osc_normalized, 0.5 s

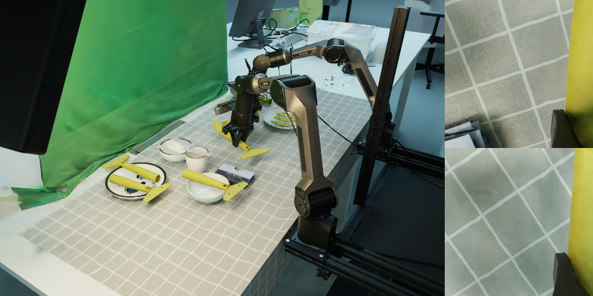R 449 -99 56, 16 24 -96, 85 -52 1, 27. L 361 82 65, 14 -4 -99, -30 -95 0, 24. Camera -250 1087 746, 48 -71 -52, -83 -56 0

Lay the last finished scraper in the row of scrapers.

[0.261, -0.122, -0.011, 0.025, -0.017, -0.557, 0.70, -0.152, -0.123, -0.012, 0.016, -0.013, -0.542, 0.73]
